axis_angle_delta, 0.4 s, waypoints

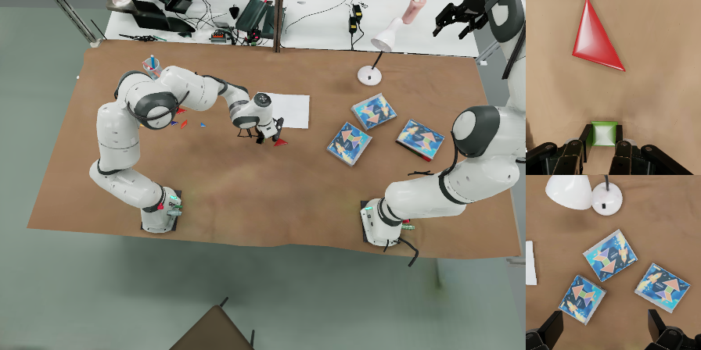R 547 -582 518, 0 5 -100, -3 -100 -5, 87. L 364 58 15, 0 1 -100, -98 20 0, 28. Camera -209 18 1172, 31 2 -95, 6 -100 0

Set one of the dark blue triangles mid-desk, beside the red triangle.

left position: 0.0 -0.1 0.2; rotation: -0.71 -0.39 0.59 0.1; gripper: 3.9
